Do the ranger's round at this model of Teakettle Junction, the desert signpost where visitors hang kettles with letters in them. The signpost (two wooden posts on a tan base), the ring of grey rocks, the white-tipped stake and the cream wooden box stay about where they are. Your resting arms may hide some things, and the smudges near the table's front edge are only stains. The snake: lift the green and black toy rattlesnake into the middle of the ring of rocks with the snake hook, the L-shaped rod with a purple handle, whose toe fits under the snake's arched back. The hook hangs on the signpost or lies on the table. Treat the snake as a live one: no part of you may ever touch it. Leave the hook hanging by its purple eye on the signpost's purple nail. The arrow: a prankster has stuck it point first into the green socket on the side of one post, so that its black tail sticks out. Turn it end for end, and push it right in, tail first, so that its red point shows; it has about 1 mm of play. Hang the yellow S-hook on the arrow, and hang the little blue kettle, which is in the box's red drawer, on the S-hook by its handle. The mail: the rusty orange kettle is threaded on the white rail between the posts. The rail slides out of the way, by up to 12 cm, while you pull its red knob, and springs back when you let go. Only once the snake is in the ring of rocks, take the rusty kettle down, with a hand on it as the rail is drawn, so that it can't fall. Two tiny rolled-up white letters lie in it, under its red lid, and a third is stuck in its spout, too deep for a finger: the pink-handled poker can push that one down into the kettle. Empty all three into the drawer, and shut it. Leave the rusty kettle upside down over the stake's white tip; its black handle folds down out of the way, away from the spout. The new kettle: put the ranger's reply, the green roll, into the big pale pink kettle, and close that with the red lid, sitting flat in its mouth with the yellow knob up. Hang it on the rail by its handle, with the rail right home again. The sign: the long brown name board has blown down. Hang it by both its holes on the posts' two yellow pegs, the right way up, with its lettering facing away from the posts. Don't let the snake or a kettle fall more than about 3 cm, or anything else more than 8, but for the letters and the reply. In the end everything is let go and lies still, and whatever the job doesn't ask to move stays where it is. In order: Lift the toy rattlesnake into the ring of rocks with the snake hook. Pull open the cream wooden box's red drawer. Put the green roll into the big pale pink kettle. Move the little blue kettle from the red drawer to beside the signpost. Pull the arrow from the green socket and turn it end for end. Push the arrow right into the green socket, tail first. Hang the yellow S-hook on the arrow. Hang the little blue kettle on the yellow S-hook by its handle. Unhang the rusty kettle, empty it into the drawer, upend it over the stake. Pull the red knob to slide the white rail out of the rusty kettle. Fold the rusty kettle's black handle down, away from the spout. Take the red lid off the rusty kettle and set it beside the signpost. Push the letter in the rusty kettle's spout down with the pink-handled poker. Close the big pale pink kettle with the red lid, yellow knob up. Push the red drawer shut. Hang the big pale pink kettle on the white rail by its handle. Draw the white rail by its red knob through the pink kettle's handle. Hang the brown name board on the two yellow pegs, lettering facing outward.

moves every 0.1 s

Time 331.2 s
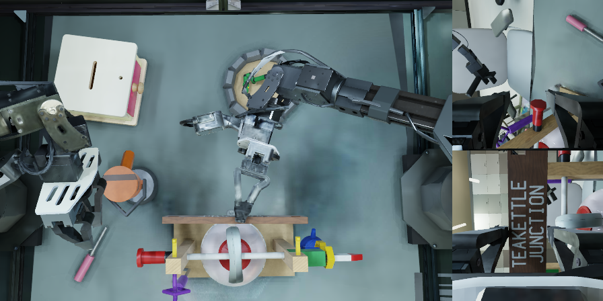C583 R506650240465501406498400499048 L450652235499564423501423436042

R501499495
R501499496
R501499496
R501499496
R501499496
R501499496
R501499497
R501498496
R501499497
R501499496
R501499496
R501499496
R501498493499498502490
R502498490499498502490
R502498491499498502490
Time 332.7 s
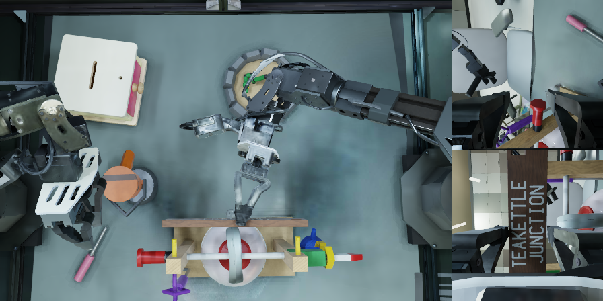C583 R506650239465501406499400500048 L450652235499564423501423436042

R502498490499498502490
R502498490499498503490
R502498491499498502490
R501498493
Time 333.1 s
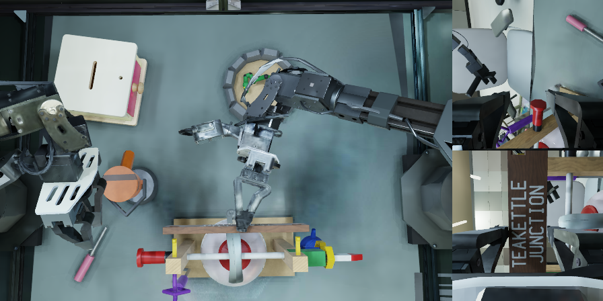C583 R506649237466500406500400500048 L450652235499564423501423436042

R501498496
R501499496
R501499496
R501499496
R501498496
R501499496
R501499496
R501499496
R501499497
R501499496
R501499497
hold
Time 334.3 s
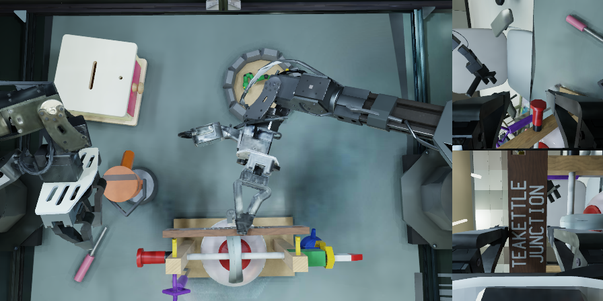C583 R506649236467499406501400500048 L450652235499564423501423436042

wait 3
R501501499
R501502499
R501502497
R500501493
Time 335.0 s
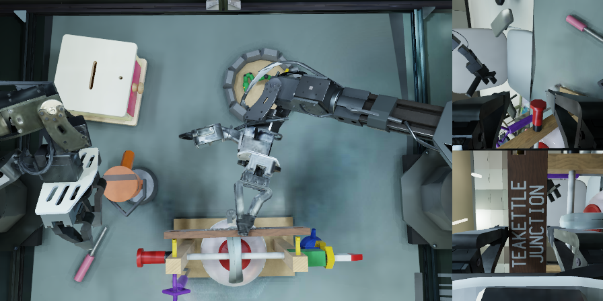C583 R506649235467499406501400501048 L450652235499564423501423436042

R500501489
R499500488
R500500489
R499501491
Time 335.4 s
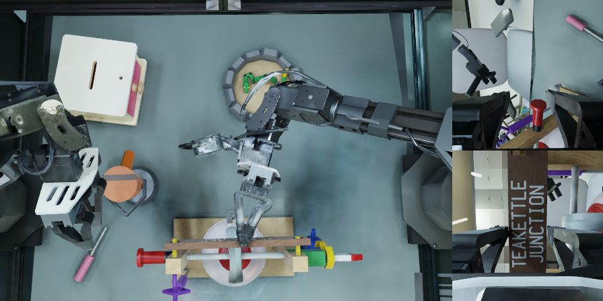C583 R506650231468499405501400501048 L450652235499564423501423436042

R500502492
R500502493
R500503495
R499505497
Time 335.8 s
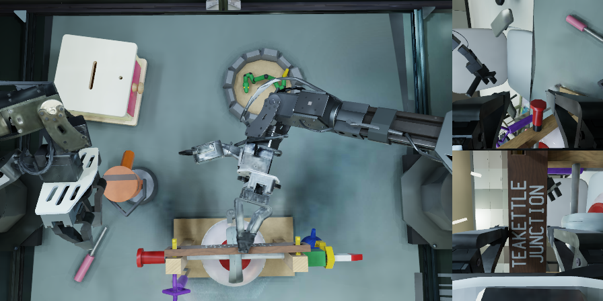C583 R506650229468499405501400501048 L450652235499564423501423436042

R500504498
R500503500
R499503501
hold
R499503501
R500502500
R499502501
R499503501
R499503501
R499503501
R499503501
R499502501
R499502501
R499503500
hold
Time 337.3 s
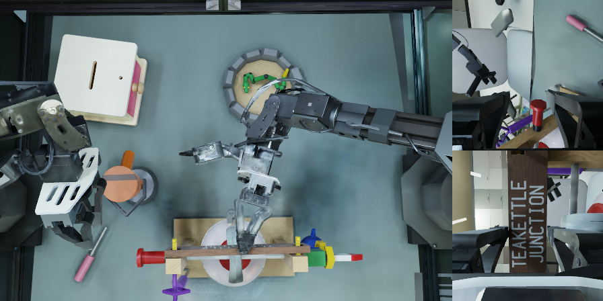C583 R506651229467499405502400501048 L450652235499564423501423436042

R500502500500500500514
R500503500500500500514
R500503500500500499513
R500503500
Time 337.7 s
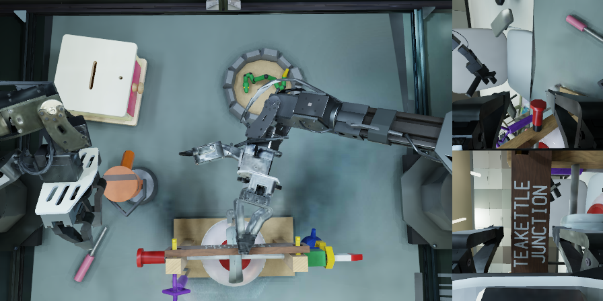C583 R506651229467499405502400500061 L450652235499564423501423436042

R503503508
R506503517
R511502526
R513501534
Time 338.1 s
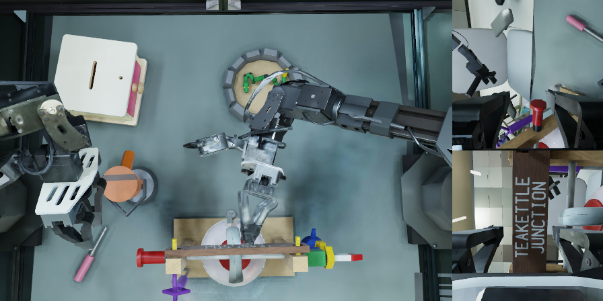C583 R509651233468499405502400500061 L450652235499564423501423436042

R516501532
R517499528
R516499523
R514498518
